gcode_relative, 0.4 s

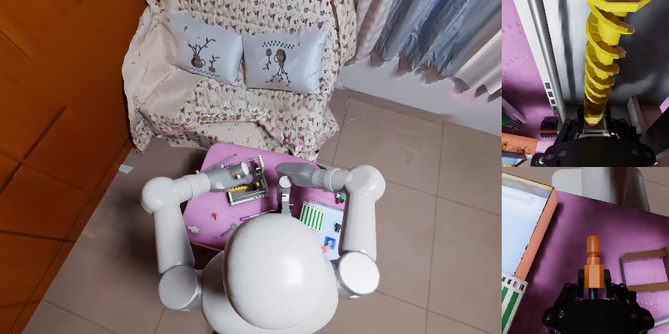R 221 -102 70, -68 9 -73, 8 100 4, 24. L 435 -3 56, 6 -33 -94, 98 19 -1, 24. Camera 46 33 1262, 37 -1 -93, -7 -100 -2

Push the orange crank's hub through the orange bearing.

T1 G91 G1 X47.3 Y2.3 Z5.9 A2.3 B-0.7 C-11.4 S0.0
T2 G91 G1 X0.0 Y0.0 Z0.0 A0.0 B0.0 C0.0 S0.0
